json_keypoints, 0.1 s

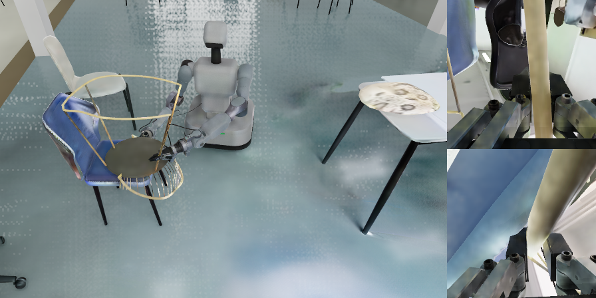R 448 -466 411, 86 7 50, -42 66 62, 15. L 801 -243 564, 66 -75 -5, 74 66 -16, 11. Camera 2007 307 1707, -76 -9 -64, -13 99 2
{"right": {"points": [345.1, -474.7, 350.2, 455.7, -477.4, 399.9, 441.0, -454.3, 421.5]}, "left": {"points": [721.8, -153.3, 570.4, 812.3, -233.1, 561.9, 789.7, -253.4, 566.8]}}

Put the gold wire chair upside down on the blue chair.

{"right": {"points": [347.0, -476.4, 353.2, 452.9, -473.6, 410.4, 444.2, -460.3, 422.4]}, "left": {"points": [721.6, -156.4, 572.1, 807.5, -240.6, 565.6, 792.6, -253.6, 568.6]}}
